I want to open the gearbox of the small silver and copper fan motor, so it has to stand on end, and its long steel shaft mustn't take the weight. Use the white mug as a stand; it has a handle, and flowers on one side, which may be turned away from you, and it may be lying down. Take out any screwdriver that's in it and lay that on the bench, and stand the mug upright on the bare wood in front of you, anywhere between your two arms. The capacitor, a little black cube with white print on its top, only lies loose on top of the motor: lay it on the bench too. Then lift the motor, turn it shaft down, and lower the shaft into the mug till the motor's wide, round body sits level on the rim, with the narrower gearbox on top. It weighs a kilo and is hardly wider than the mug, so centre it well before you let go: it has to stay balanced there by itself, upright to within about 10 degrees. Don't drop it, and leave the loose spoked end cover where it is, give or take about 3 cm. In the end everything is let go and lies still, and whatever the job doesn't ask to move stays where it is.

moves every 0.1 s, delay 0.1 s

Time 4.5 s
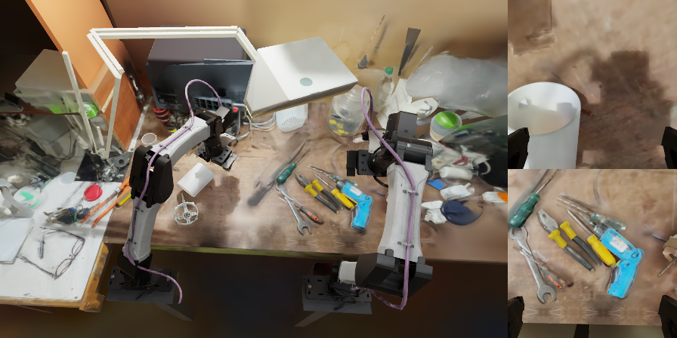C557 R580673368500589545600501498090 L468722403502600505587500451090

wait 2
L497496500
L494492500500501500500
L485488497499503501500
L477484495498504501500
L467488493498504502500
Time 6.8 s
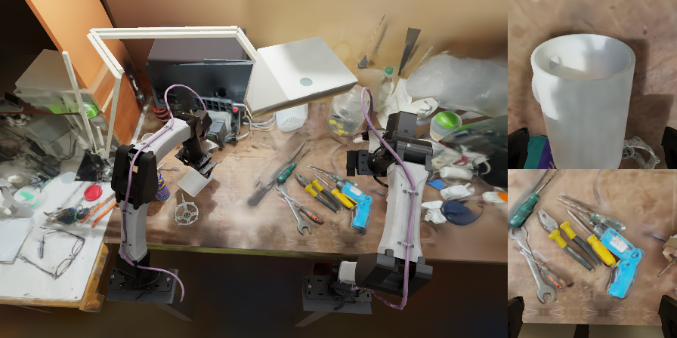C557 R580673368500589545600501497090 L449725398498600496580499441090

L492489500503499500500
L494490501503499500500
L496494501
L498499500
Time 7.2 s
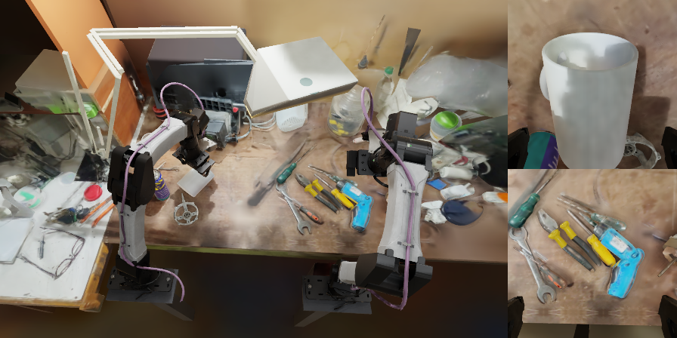C557 R580673368500589545600501497090 L448722398499600499581500441090

L499502499
L499502499
hold
hold
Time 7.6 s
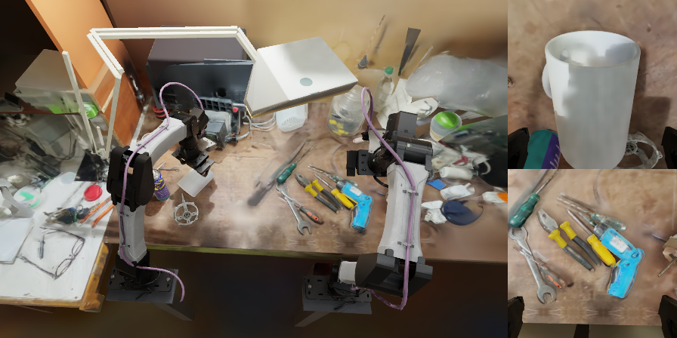C557 R580673368500589545600501497090 L448722398499600499581501441090

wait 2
L500507501499500501500
L500514502498500501500
L500528502495501502500
L500543502493501504500
L499550501493501504500
L499551499493501503500
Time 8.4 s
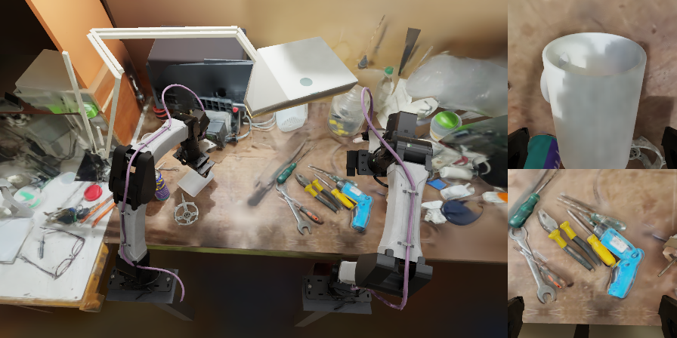C557 R580673368500589545600501497090 L448725398498600499581501441090

L499538499496501502500
L501529502
L501522502
L500519500
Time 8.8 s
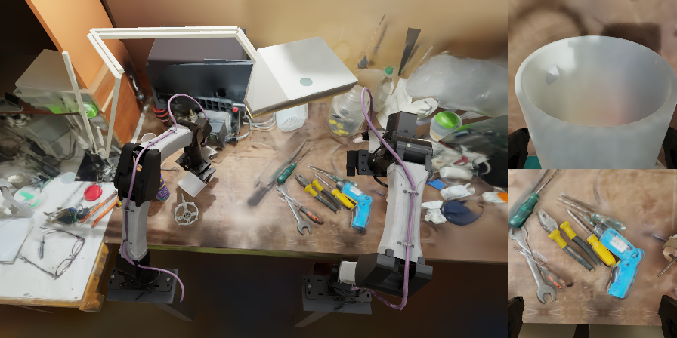C557 R580673368500589545600501497090 L447735399496600496580501440090

L500517498497500501500
L499516497496500501500
L499515497496500501500
L499515497496500501500
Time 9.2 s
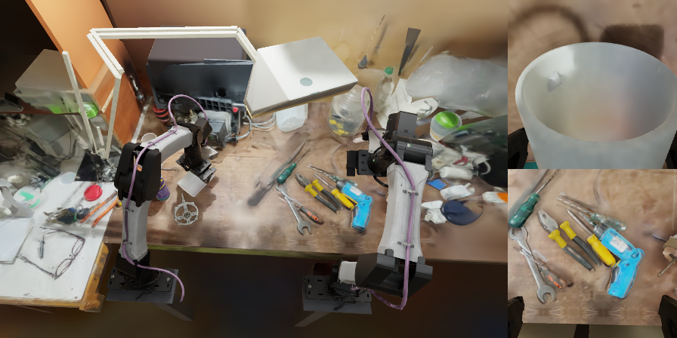C557 R580673368500589545600501497090 L447736399496600497580501440090

L500513497497500501500
L500507498
L500502499499500500481
L500500500500500500481
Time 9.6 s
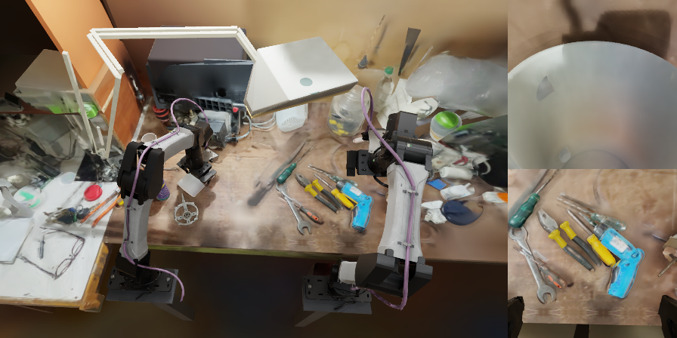C557 R580673368500589545600501497090 L447740398495600494580500440087

L500500500500500500487
L500499500500500500487
L500500500500500500487
L500496500
L500491500
L500482500
L500473500
L500469500
L501468502
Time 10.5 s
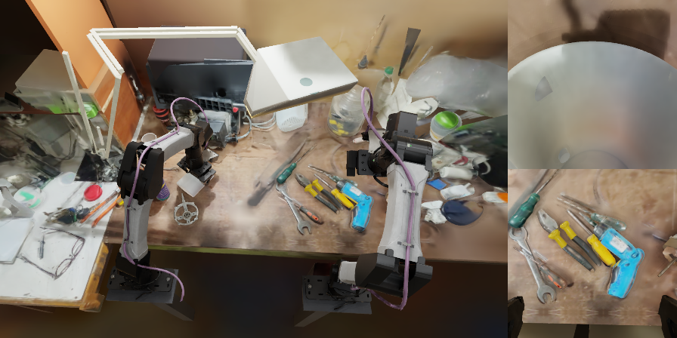C557 R580673368500589545600501497090 L447739398495600493580500440085

L501474501
L500478500
L500481500
L501481501
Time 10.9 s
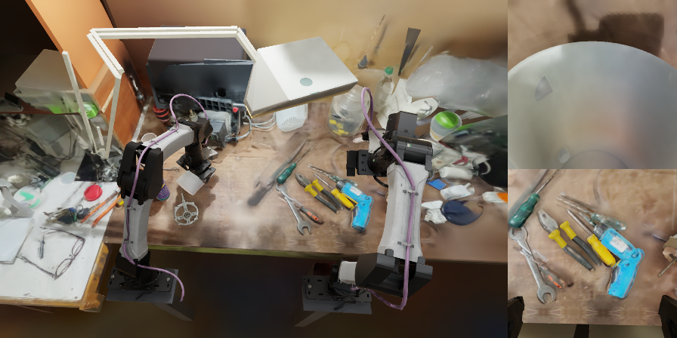C557 R580673368500589545600501497090 L447736398494599492580500440085

L501481502
L501481502
L501483503
L501485502
